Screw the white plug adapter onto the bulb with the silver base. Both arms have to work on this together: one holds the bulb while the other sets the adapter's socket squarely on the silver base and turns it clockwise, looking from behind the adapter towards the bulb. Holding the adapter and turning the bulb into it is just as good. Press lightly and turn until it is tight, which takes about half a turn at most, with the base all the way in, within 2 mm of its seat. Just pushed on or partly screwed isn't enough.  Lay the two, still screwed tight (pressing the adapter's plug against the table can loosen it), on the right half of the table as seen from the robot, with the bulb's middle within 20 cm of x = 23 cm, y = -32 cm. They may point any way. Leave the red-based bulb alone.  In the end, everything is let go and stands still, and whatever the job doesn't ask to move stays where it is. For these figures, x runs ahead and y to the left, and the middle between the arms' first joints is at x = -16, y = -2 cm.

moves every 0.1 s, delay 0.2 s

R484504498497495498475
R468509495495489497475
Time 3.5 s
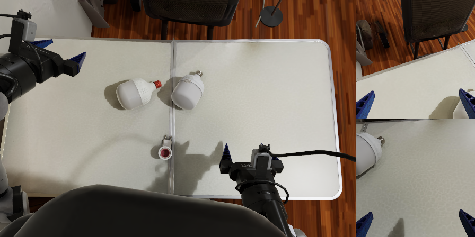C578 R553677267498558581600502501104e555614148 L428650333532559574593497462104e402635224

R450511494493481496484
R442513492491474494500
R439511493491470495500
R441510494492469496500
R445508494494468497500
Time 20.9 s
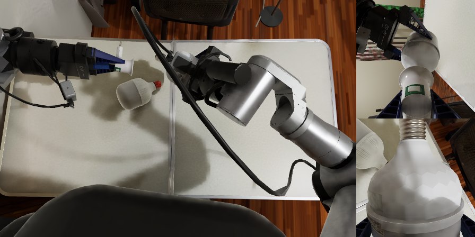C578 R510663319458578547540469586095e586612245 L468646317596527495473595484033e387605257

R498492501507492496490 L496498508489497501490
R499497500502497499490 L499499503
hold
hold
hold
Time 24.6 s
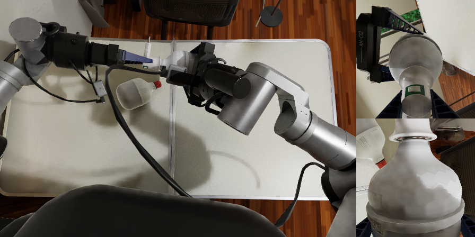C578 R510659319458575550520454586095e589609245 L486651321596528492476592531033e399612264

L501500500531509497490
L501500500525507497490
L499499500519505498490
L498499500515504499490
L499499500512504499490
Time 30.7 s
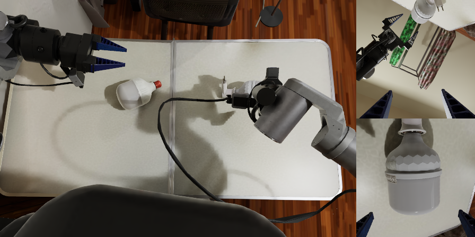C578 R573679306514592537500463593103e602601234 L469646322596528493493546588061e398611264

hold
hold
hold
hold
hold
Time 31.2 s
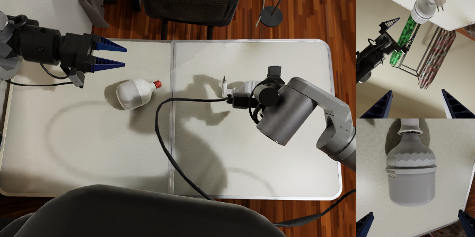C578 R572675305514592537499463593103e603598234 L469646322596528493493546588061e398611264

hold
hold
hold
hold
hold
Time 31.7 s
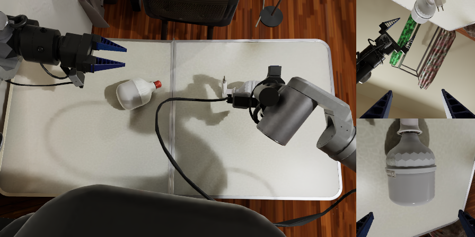C578 R572675305514592537499462593103e603598234 L469646322596528493493546588061e398611264

hold
hold
hold
hold
hold
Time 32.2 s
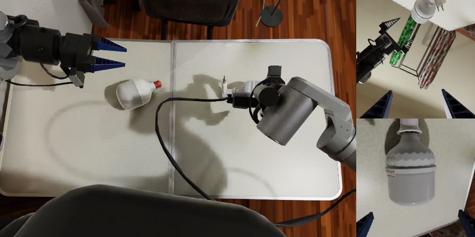C578 R572675305514592537499462593103e603598234 L469646322596528493493546588061e398611264

done
